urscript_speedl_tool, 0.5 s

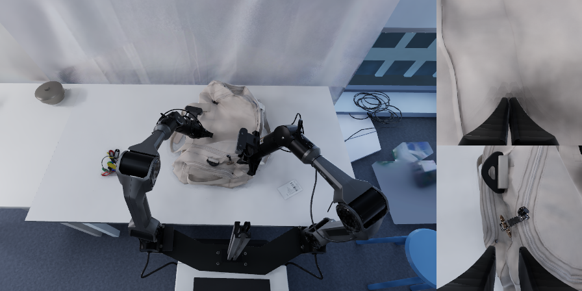R 76 748 384, -53 85 8, 17 1 98, 19. L -70 848 554, 45 84 30, 84 -28 -46, 0. Camera 945, -1 86 51, 100 1 0

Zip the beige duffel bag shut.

speedl(in_tool([-0.005, 0.005, 0.023, 0.21, 0.05, -0.29]), a=5) # right
rq_move(210) # right
speedl(in_tool([0.000, 0.000, 0.000, 0.00, 0.00, 0.00]), a=5) # left
rq_move(255) # left
